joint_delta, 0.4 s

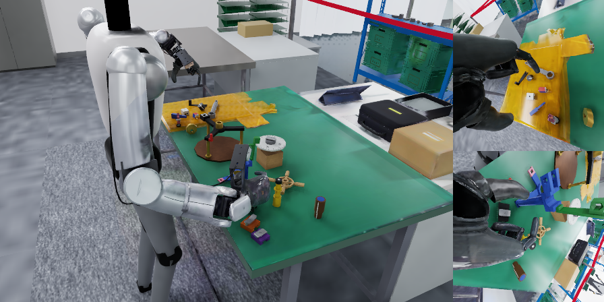R joints 7 -26 -6 -75 2 25 -28, 327 -340 111, 25 91 -33, 97 -26 1, 38, tips 74 130 69, 41 139 146, 26 99 68, 2 107 71, -20 113 68. L joints -28 51 -24 -99 1 -52 25, 379 342 196, -22 -21 -95, -92 36 13, 96, tips 66 -97 113, 1 -168 154, -8 -97 68, -29 -99 69, -49 -97 67. Camera -161 -1176 768, 38 77 -51, 90 -44 0

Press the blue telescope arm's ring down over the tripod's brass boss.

R496518512492513486515489t496502496i500495498 L501500500499499500500500
